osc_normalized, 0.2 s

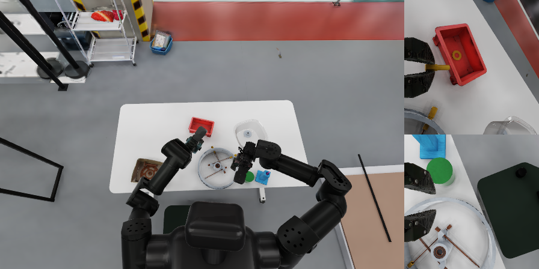R 346 -182 104, -7 2 -100, 36 93 -1, 29. L 550 31 80, 59 -25 -77, -58 -80 -18, 12. Camera 69 41 1227, 41 -2 -91, -2 -100 2

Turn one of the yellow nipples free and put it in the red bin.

[-0.065, 0.023, -0.020, -0.011, -0.039, -0.133, 0.38, 0.182, -0.028, -0.004, -0.069, 0.073, 0.088, 1.00]
